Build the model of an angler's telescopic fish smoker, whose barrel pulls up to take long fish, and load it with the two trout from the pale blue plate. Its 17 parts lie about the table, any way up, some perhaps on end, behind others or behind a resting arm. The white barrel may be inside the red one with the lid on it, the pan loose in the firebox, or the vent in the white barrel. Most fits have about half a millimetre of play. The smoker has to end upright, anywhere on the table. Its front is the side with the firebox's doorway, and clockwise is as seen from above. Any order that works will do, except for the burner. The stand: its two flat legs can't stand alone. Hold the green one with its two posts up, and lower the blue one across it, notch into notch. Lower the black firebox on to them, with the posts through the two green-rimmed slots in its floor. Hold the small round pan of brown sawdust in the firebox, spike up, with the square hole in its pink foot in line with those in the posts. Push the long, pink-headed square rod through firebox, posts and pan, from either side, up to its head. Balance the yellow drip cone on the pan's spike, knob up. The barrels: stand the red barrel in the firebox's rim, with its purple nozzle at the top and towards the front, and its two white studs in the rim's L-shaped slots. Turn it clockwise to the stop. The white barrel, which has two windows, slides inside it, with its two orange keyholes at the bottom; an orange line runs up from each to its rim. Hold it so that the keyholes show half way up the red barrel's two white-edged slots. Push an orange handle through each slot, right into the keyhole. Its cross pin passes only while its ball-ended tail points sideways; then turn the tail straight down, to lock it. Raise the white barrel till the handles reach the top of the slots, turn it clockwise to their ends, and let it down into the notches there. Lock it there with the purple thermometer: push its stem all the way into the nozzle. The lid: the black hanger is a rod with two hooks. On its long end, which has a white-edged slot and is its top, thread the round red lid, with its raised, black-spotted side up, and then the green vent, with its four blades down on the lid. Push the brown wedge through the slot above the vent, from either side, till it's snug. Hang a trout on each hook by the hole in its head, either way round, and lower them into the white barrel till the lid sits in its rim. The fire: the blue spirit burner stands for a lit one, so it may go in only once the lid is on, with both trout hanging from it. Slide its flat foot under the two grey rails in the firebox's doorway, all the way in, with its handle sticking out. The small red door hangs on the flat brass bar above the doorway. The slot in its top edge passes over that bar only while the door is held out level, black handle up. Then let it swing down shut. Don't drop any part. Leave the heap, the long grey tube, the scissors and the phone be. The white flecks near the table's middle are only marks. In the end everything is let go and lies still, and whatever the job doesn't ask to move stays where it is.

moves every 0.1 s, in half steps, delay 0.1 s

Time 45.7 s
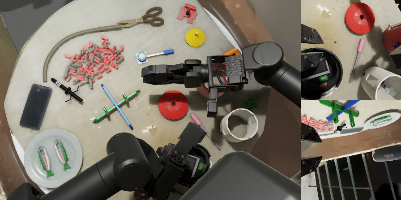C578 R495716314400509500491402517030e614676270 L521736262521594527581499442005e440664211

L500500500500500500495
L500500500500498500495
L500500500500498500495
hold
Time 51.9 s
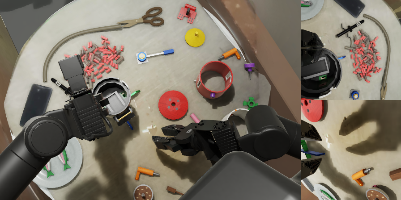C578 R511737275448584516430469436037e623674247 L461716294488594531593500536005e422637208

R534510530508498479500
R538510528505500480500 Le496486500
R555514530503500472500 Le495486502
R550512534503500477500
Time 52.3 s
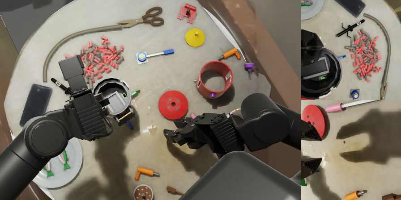C578 R520739280464591519426484435037e620675252 L461716294488594531593500536005e422636208

R544510533501502480500
R549510527499502479500
R543508526500502482500
R536506522500502487500
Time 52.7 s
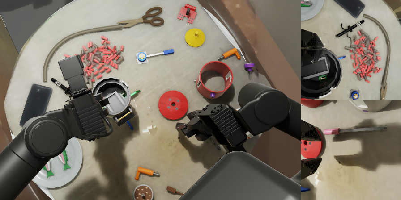C578 R529741285476595518423493436037e619676256 L461716294488594531593500536005e422636208

R528506516501502489500
R524506514500502491500
R521504508497500492500
R518502509499500493500
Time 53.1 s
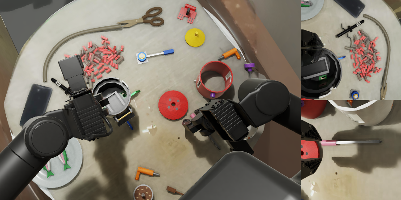C578 R533742286482597518423497437037e619676258 L461716294488594531593500536005e421636209

R515502510 Le497488501
R514502507498502495500 Le496486503
R517504506498502495500
R512504508500500496500
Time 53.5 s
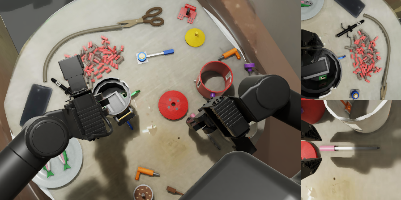C578 R536742288485597517422499437037e619675260 L461716294488594531593500536005e421634209

R513502506
R505502503
hold
hold
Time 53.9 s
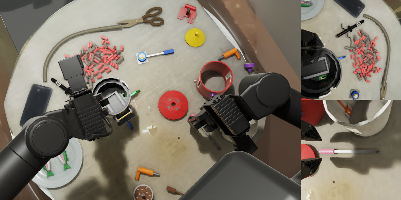C578 R537742288486597517422500437037e619675261 L461716294488594531593500536005e421634209

hold
L503504499
L503510499
L501512498
L499514497499498502495
L498514499
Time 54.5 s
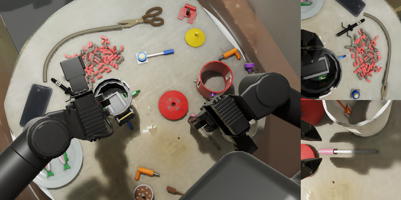C578 R537742288486598517422500437037e619675261 L461717295487594532593500536005e422635209

L499514497
L496514498
L498514499
L498516499
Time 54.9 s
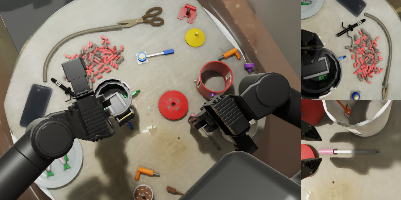C578 R537742288486598517422500437037e619675261 L461720294487594531593501536005e422636210

L498512499
L498512499
L498514499
L499516497
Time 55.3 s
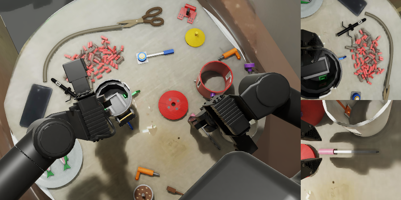C578 R537742288486598517422500437037e619675261 L462722295487594531593501536005e422637210

L499516497
L498516499
L498514499
L498514499
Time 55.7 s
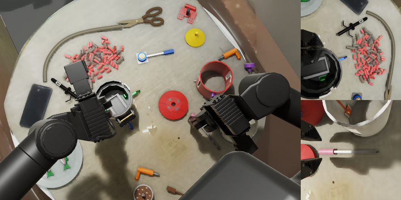C578 R537742288486598517422500437037e619675261 L462724294487594531593501536005e423638210

L498516499
L498516499
L499514497
L498514499
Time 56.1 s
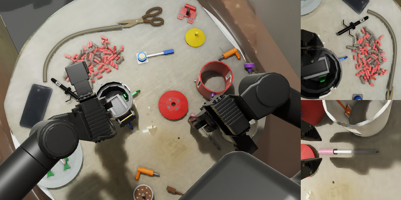C578 R537742288486598517422500437037e619675261 L462727295487594531593501536005e423639210

L498514499
L498516499
L499516497
L497516496
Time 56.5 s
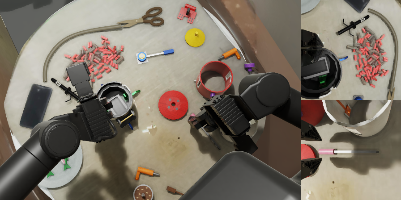C578 R537742288486598517422500437037e619675261 L462729295487594531593501536005e424640210

L497510496
L498504499
hold
L498504499
L496504498
L497502496
L499502497
L497504496
L496504498
L498502499
L499502497
L497504496
L497504496
L497502496
L496502498
L498504499
L499504497
L497502496
L497502496
L497502496
L497502496
L497504496
L498502499
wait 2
L498502499500500500518
L498502499500500500518
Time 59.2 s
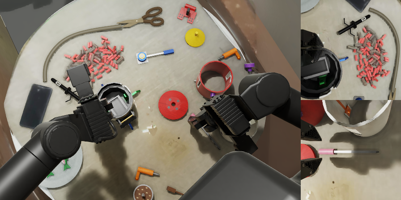C578 R537742288486598517422500437037e619675261 L462730295487594531593501536011e424640210

L498502499500500500515
L498502499500500500505
hold
hold
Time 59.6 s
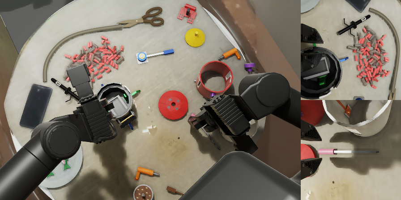C578 R537742288486598517422500437037e619675261 L461730294487594531593501537021e423640209

hold
L503488495
L504474491
L514454471501506498500
L521444454502512496500
L524460443502516496512
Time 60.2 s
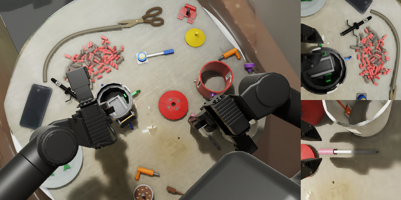C578 R537742288486598517422500437037e619675261 L464723288490594532594499533021e421638205

L524476438504520496512
L527486433504520496509e485502436
L528496431502518496500e489508436
L532504431503520495500
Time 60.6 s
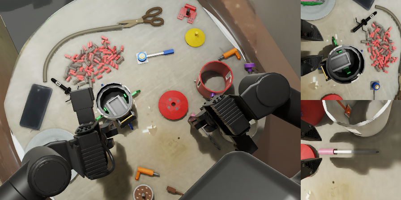C578 R537742288486598517422500437037e619675261 L469720274497593536598496518032e417637192

L532506431504520496500
L530510430504518497500
L538514429504518496500
L537516431504518497500
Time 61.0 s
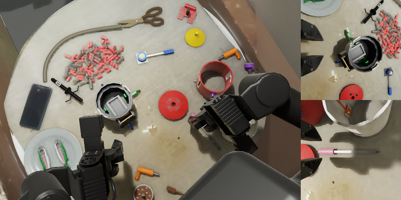C578 R537742288486598517422500437037e619675261 L474721263503592540600494506032e417637181

L538518429504518497500
L541518431505518498500e509514442
L540520428504518500500e512514441
L543520432504518500500
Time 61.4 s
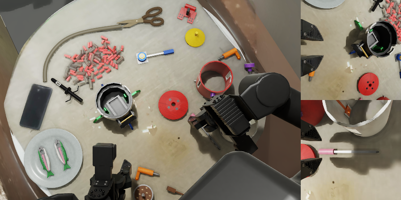C578 R537742288486598517422500437037e619675261 L482725249509590544599495491032e418638169

L542520434504518500500
L544522430504518500500
L539522435504516502500
L534520441502514501500
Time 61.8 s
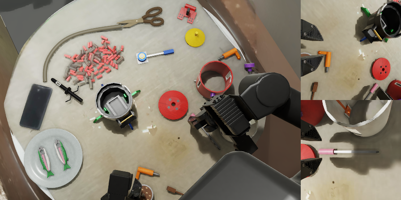C578 R537742288486598517422500437037e619675261 L488729238512588546598498480032e420639161

L528516453503512499500
L521514462500508500500
L518510469500506500500
L511504483
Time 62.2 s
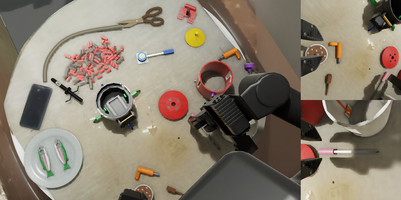C578 R537742288486598517422500437037e619675261 L492732231514587547596499473032e422639156

L510506485500504500500
L509506487
L508506484501504498500
L507504486
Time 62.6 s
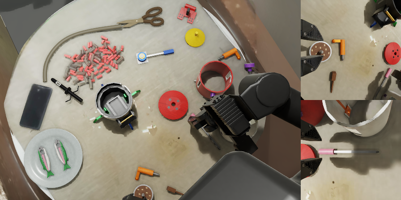C578 R537742288486598517422500437037e619675261 L493733228515587547595499470032e422639154

L506504487500502500500
L509506487500504500500
L508504488
L504504491
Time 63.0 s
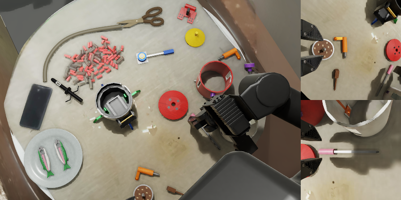C578 R537742288486598517422500437037e619675261 L494734226516587547595500468032e423639153

L502502496
hold
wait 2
R496500496497500501500e497502505
R482500487493496501500e490504515
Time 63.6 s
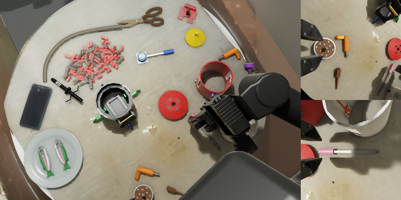C578 R536742287486598516422499437037e618675263 L494735226516587547595500468032e423639153

R462502472487492503500e479508530
R445502462484488505500e470508541
R438502453479484505500e462508553
R441500448476480504500e454504564
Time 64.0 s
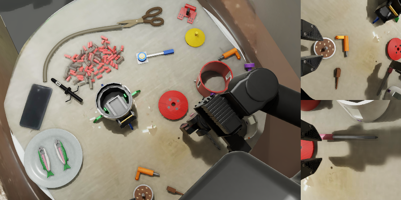C578 R526743278482598500429487431037e612676271 L494735226516587547595500468032e423639153

R447500449476480499500e450498573
R458500454476480495500e445492580
R474500462477480488500e443484583
R493502479478484482500e444474586
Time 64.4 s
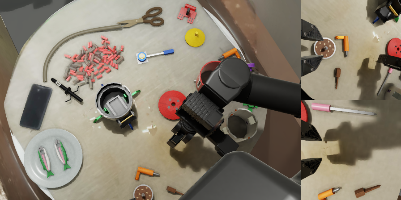C578 R519743268489597479437476426037e602674286 L494735226516587547595500468032e423639153

R508504497482488478500e446464585
R520506519487492473500e448456581
R530504538491498469500e453450575
R536500554494504468500e461446570
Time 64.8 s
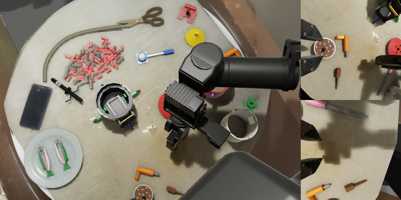C578 R524743270509594467436480426037e593665301 L494735226516587547595500468032e423639153

R538498566497508470500e467442562
R538496575501512471500e473442554
R536492576503514472500e479446546
R530488571504516478500e484452537
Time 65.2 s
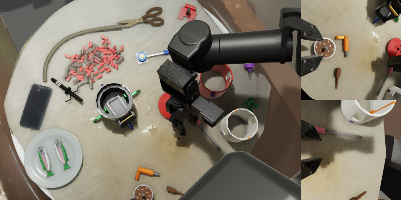C578 R531742282523590464427491432037e588657310 L494735226516587547595500468032e423639153

R525488562504514482500e491458527
R519490547502512487500e495468520
R510494530504508493500e496482512
R504498513e500492504
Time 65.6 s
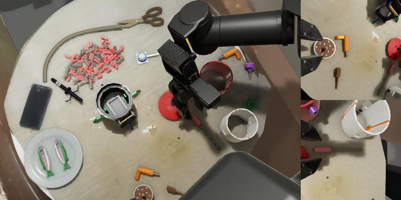C578 R535740291528589464421500438037e587650315 L494735226516587547595500468032e423639153

hold
hold
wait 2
R504514491 L503514508
R509528487 L506528514
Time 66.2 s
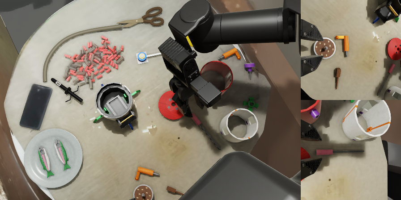C578 R535742291528589464421500439037e587650315 L494736226516587547595499468032e423640154

R511524487 L504522513
R508520488 L503518513
R505520489 L503516513
R505520489 L503516513
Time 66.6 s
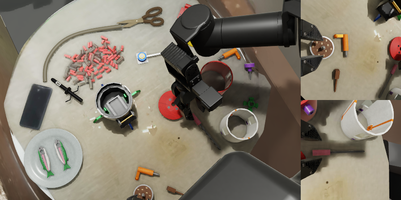C578 R537745289528589464421500439037e587651314 L495740228516587547595499468032e423643157

R504516491 L502514510
R504514491 L502512510
R504512493 L501506507
R503512495 L500506509
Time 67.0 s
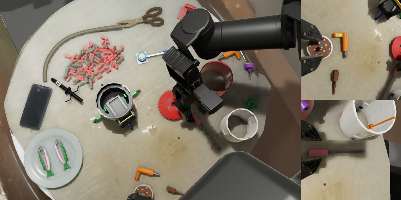C578 R538748288528589464421500439037e587652313 L496743229516587547595499468032e423646160

R503512495 L502508510
R504512493 L502510510
R501508494498498499463 L501504507502500501467
R500504496498498499463 L500500504502500501467
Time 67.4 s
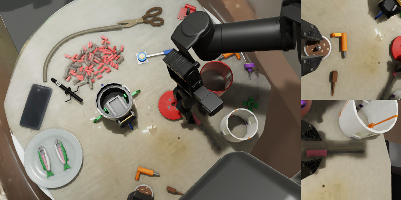C578 R538750288529589464421500438028e587653313 L496744230516587547595500468023e423647161

R499502497500500500472 L501498503500500500477
R498500499500500500487 L501498503500500500492
R500500500500500500487 L499500502500500500492
R500500500500500500487 L499500502500502500492
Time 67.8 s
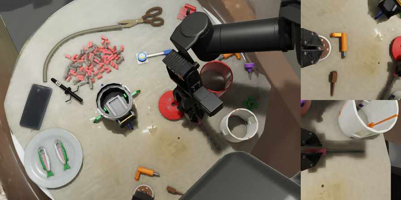C578 R538750287529589464421500438014e587653313 L496744230517587547595499468008e423647161

hold
L496498503
hold
hold
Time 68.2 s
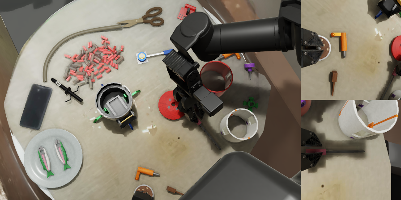C578 R538750287529589464421500438014e587653313 L496744230517587547595499467008e423646161

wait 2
R501484498 L501484503
R501466498 L501470503
R499456502 L498450513
R498456504 L495438520503504499492
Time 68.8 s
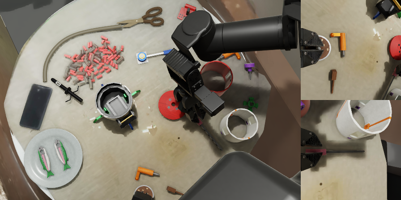C578 R538744287529589464421500438014e589652313 L496739230517587546595499467008e422644161

R498474504 L490444547507510499492
R498492504 L486456564507514499492
L486462569507514499492
L483468570507516499492
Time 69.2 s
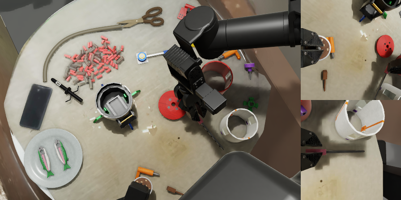C578 R538741287529589464421500438014e590650314 L495729241524585546590498457008e419640166

L480472571505516498492
L475472577504516500492
L483482552504510502492e496500521
L481482551505510503492e498502521
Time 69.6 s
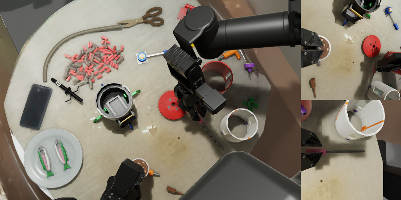C578 R538741287529589464421500438014e590650314 L491725252528584546586499449008e417638172

L486480555503514499492
L476472575504516500492
L480480553504510502492
L479482550503510504492
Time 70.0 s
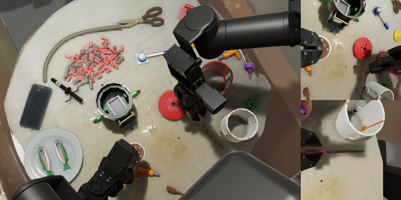C578 R538741287529589464421500438014e590650314 L488721263533583544581499441008e416636179

L481482555500514500492
L471472575504516502492
L479482550503510504492
L479484550503508504492e502500532
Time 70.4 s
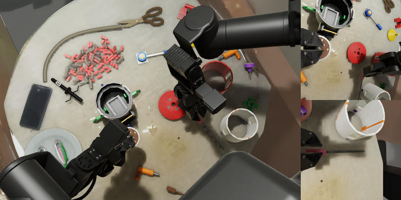C578 R538741287529589464421500438014e590650314 L485717273537583541575499434008e416634187

L479486556499514502492e504498542
L472480573501514503492
L480486548501508503492
L479494546500508504492
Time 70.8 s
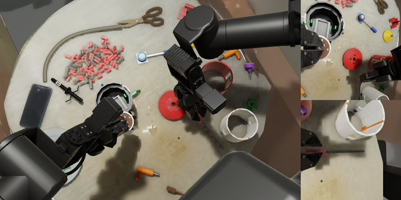C578 R538741287529589464421500438014e590650314 L481715284540585536568499426008e417632196

L482502549498512504492
L479500555501510503492
L482502540499508502492
L487502531499506502492
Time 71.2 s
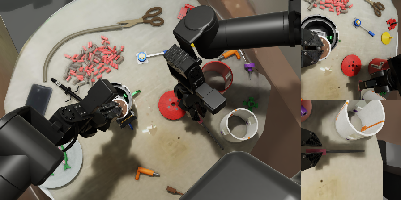C578 R538741287529589464421500438014e590650314 L478715292541585532563499422008e418631201

L489504526499506502492
L492506521
L494506517499502502492
L496504513499504502492
